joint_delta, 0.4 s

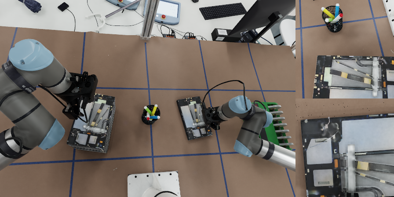R joints 33 -82 107 -75 112 -31, 374 -332 38, 0 -1 -100, 99 11 0, 8. L joints -54 -102 -129 -84 -136 45, 390 308 304, -6 -25 -97, -98 19 1, 88. Camera 149 195 980, 36 -18 -92, -7 -98 17

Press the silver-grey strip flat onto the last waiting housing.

R499504501495499501516
